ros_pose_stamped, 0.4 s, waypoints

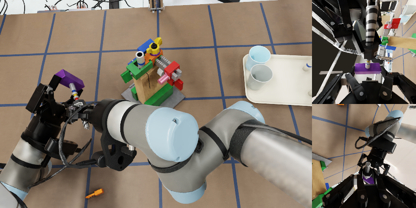R 396 177 296, 40 71 -58, -30 70 65, 33. L 477 217 292, 85 -47 25, 12 -28 -95, 81. Camera 170 -22 809, 41 3 -91, -2 -100 -4
right_pose: {position: {x: 0.3964, y: 0.1773, z: 0.2959}, orientation: {x: -0.060, y: 0.886, z: 0.383, w: 0.254}}
right_gripper: {position: 0.0327}
left_pose: {position: {x: 0.4765, y: 0.2175, z: 0.2922}, orientation: {x: -0.358, y: 0.498, z: -0.715, w: 0.334}}
left_gripper: {position: 0.0808}

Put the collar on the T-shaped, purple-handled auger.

right_pose: {position: {x: 0.4026, y: 0.1795, z: 0.2969}, orientation: {x: -0.061, y: 0.886, z: 0.383, w: 0.255}}
right_gripper: {position: 0.0000}
left_gripper: {position: 0.0405}
